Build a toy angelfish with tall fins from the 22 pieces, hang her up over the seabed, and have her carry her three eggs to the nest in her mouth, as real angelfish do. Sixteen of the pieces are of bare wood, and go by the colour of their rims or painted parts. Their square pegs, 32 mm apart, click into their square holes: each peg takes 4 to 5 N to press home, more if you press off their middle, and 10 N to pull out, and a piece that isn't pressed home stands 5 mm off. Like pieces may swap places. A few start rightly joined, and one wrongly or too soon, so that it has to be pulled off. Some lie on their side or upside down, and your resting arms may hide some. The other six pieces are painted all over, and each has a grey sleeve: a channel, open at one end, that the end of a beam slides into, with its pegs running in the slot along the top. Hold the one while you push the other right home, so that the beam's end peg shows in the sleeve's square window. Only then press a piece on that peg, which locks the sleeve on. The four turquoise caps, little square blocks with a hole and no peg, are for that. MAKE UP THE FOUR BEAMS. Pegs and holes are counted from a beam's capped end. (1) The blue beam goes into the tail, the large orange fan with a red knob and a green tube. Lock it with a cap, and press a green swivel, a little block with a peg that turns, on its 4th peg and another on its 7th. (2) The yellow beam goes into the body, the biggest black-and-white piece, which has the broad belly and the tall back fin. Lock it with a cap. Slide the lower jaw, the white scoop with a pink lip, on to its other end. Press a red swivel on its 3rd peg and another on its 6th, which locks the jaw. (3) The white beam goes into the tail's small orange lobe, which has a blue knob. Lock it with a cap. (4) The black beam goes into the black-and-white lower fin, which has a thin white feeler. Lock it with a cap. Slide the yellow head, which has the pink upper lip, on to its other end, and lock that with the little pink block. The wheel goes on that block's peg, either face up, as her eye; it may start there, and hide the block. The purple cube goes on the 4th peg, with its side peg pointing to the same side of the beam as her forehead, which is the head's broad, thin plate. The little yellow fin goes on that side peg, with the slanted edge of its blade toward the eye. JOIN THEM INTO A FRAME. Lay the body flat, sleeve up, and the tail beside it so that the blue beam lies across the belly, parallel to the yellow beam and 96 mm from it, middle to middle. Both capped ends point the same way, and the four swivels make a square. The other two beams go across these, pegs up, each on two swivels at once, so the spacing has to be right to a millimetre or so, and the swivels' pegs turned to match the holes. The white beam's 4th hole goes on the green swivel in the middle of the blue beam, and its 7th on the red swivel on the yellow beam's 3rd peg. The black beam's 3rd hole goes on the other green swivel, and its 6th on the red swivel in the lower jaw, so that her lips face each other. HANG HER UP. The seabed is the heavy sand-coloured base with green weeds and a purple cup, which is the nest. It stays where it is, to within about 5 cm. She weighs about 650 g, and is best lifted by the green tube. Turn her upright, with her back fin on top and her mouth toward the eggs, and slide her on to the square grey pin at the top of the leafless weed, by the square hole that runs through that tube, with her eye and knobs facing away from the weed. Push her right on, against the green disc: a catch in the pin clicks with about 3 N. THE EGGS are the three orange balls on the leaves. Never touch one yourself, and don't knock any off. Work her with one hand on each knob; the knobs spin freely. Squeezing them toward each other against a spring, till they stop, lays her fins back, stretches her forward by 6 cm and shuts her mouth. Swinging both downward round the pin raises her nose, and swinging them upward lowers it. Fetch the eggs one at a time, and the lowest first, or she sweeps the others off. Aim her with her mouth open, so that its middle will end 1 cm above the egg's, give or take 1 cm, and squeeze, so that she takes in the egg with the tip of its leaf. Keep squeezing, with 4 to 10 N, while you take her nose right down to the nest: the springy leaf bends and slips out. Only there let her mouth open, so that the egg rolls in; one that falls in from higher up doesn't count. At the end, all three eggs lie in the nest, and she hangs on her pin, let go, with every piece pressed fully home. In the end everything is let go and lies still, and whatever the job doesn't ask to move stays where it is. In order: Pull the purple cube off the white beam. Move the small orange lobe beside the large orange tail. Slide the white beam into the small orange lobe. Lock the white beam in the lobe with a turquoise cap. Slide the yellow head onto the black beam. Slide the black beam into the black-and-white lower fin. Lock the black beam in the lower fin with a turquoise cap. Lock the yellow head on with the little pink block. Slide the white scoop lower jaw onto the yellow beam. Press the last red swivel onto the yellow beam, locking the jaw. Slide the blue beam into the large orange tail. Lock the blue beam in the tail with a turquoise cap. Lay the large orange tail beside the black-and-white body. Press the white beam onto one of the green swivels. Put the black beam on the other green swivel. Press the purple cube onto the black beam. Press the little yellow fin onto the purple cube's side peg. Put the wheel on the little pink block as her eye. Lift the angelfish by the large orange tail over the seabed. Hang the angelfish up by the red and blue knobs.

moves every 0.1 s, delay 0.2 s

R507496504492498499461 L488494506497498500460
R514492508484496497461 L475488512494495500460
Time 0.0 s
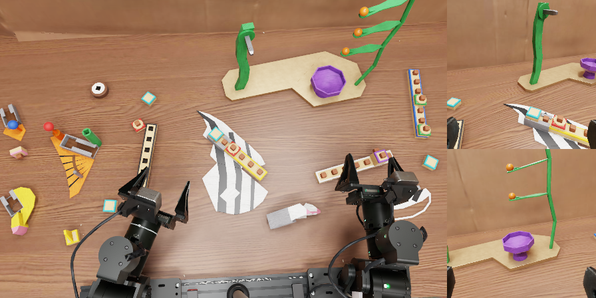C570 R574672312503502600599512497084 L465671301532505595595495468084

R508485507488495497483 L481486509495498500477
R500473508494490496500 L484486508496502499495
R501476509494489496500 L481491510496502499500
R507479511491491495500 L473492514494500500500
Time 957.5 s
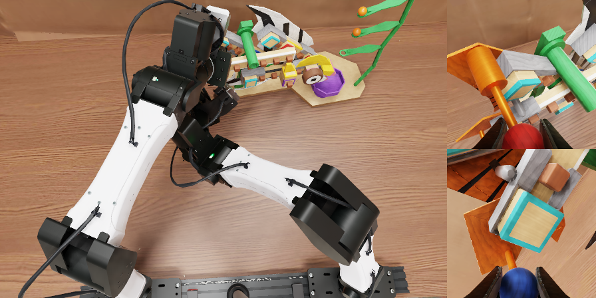C570 R478672358496521598553583484025 L491645360522561576596501471026

R500485503503502502500 L501493499
R500485503503502502500 L501493498
R500485503503502502500 L502492499
R500485503503502502500 L502492499
R500485503503502502500 L502492499
R500486503503502502500 L502492499
R501488503503502502500 L501493499
R501491502502502501500 L501494498
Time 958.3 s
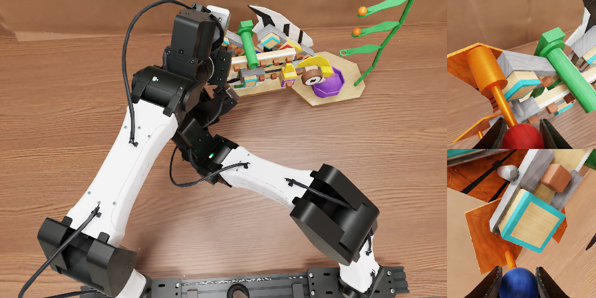C570 R477670358496520598553584485025 L491645361523560576596500471026

R501492502 L501495498
R501491502 L501495498
R502491502 L501495498
R501492502 L501495498
R502492502502502501500 L501495498
R502492502 L501495498
R502492502 L501495498
R502492502 L501495498
R502492502 L501495498
R501492502 L501495498
R501492502 L500495498
R501493502 L501495498
R501493502 L501495498
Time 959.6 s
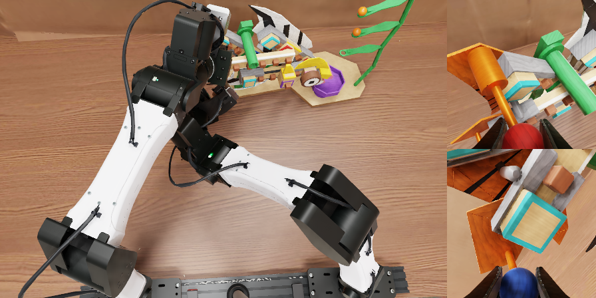C570 R477670358497520598553584485025 L492644361523560577596500471026

R501502502 L500495498
R500511501 L500495498
R502521501 L501495498
R503531501 L500495498
R505536500 L500495498
R506540499497499496500 L500495498499500500500
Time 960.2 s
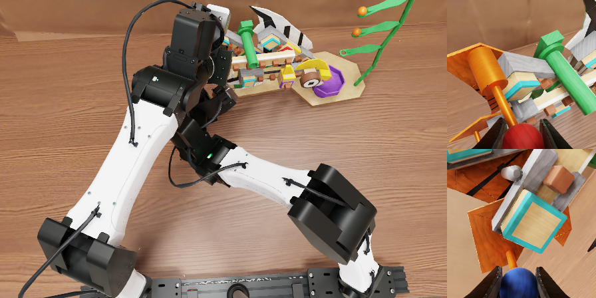C570 R477669359497516599549586487025 L492644361523560577596500471026

R507545498496499495500 L500495498
R508550499495499494500 L500495498
R511555499494499492500 L501495498
R512558499493499491500 L500495498
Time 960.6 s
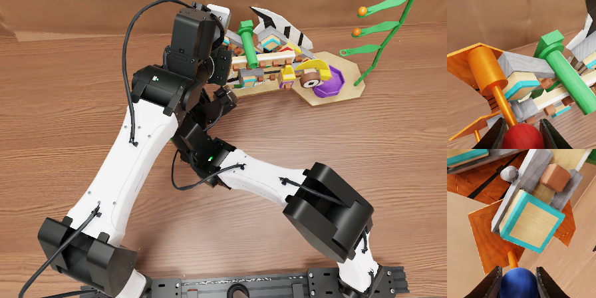C570 R477670359497512599545589491025 L492644361523560576596500471026

R512559499492499490500 L500495498
R512558500491499489500 L501495498
R512557500491499489500 L501495498
R510553500491499489500 L501495498
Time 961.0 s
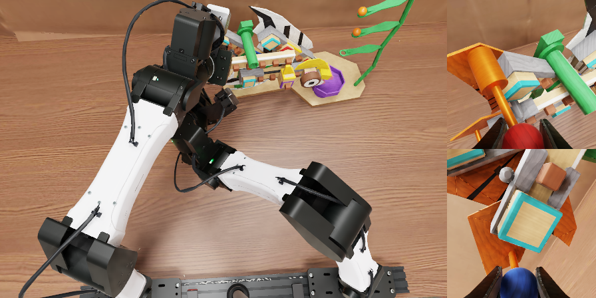C570 R477670359497510599543590493025 L491644361523561576596500471026

R509551499491499489500 L501495498
R508548499491499489500 L501495498
R507545499491499489500 L501495498
R506542499491499490500 L501495499
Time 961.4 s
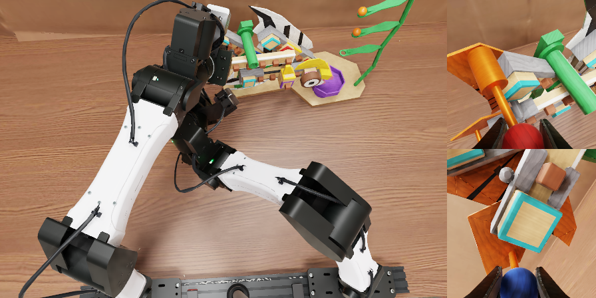C570 R477670359497510599543590492025 L491645361522561576596500472026

R505539499491499490500 L501494499
R504537500492499491500 L501493499
R504535500493498493500 L502492499
R504535500493498493500 L502492500
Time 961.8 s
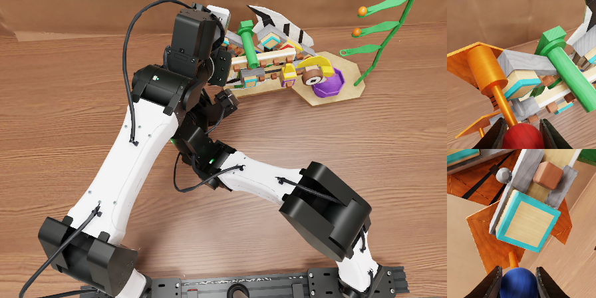C570 R477672359498512599546588490025 L491645360522562576596501472026

R504535500493498493500 L502492500
R504535500493498493500 L502492500
R504535500493498493500 L502492499
R504535500493498493500 L502492499
R504534499494498493500 L502492500
R503532499494498494500 L502492500
R503532499494499494500 L502492500
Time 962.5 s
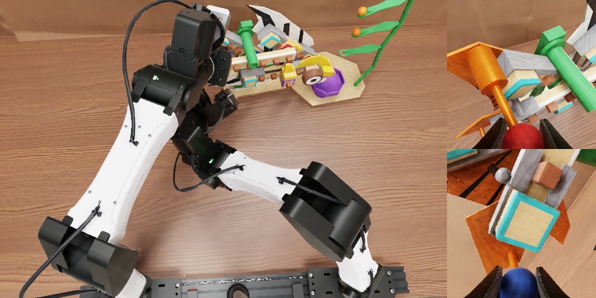C570 R477672359498513599547588490025 L491645360522562576596500472026

R503531499495499494500 L502492500
R503530499495499495500 L502492500
R503530499495499495500 L502492500
R503529499495499495500 L502492500
